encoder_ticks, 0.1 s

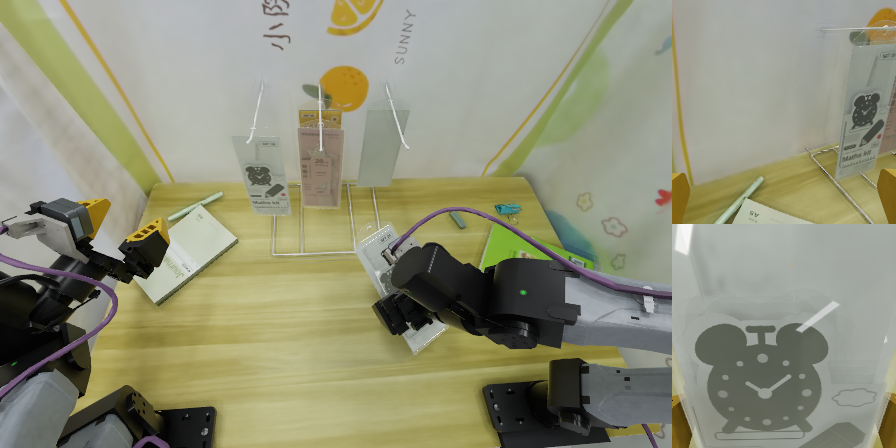R joints 63 74 46 -36 20 26, 184 -98 108, 50 21 -84, 50 -86 9, 85. L joints 29 44 12 32 52 0, 279 334 232, 92 -40 1, -40 -92 0, 93. Camera -13 54 620, 56 -7 -83, -7 -100 3
2761,2891,2568,1642,2277,2344,85,2373,2553,2189,2416,2640,2047,93

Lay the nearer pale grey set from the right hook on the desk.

2745,2961,2621,1499,2152,2328,66,2373,2553,2189,2416,2640,2047,93
